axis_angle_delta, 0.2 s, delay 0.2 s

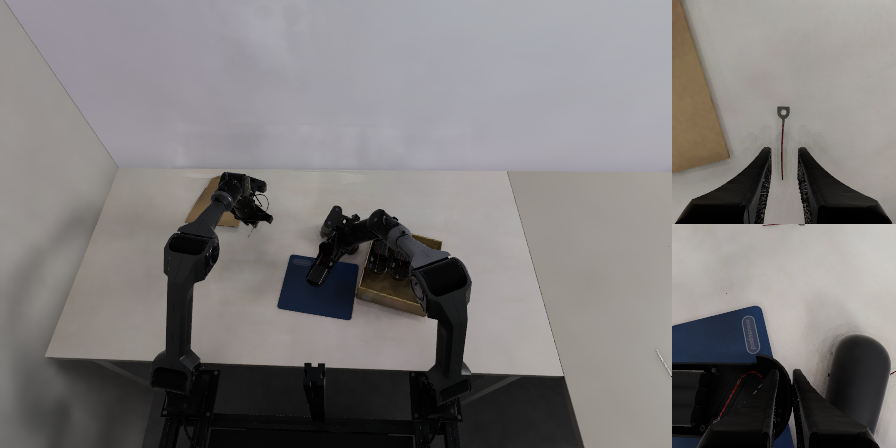R 389 -28 94, 20 59 -79, 92 -39 -6, 9. L 485 221 41, 9 -3 -100, -34 -94 0, 19. Camera -166 -36 1053, 54 -1 -84, 2 -100 2

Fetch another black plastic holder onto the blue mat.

right position: -3.4 1.8 -3.7; rotation: 0.35 -0.32 0.88 9.5; gripper: 0.0
left position: 0.0 0.0 0.0; rotation: -0.53 -0.76 0.38 0.1; gripper: 1.9
